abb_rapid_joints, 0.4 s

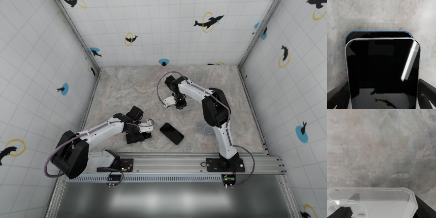R joints 36 129 105 -65 7 -70, 374 -73 34, 9 -10 -99, 96 28 6, 52. L joints -32 75 36 -42 9 42, 173 170 23, 6 -21 -98, -96 -28 0, 71. Camera -120 2 852, 49 3 -87, 0 -100 -4
T_ROB_R: MoveAbsJ [35.8,129.2,105.2,-65.2,6.7,-70.5], vmax, fine, tool0;
T_ROB_R: g_MoveTo 51.5;
T_ROB_L: MoveAbsJ [-32.2,75.2,36.0,-41.7,8.8,42.5], vmax, fine, tool0;
T_ROB_L: g_MoveTo 70.9;

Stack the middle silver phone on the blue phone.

T_ROB_R: g_MoveTo 91.0;
T_ROB_L: MoveAbsJ [-32.0,74.7,36.1,-45.5,9.2,42.2], vmax, fine, tool0;
T_ROB_L: g_MoveTo 92.6;
